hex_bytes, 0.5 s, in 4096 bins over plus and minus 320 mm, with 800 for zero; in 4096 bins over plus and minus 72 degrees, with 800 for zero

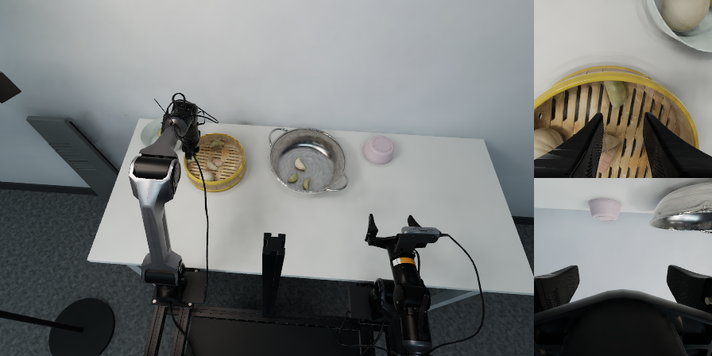R 352 794 346, 6 25 97, -100 4 5, 99. L -248 882 648, -11 98 14, 0 -14 99, 33. Camera 981, 1 86 52, 100 -1 0

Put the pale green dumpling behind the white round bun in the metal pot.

8008008008008008000007ED7DC8E1880801805A8F
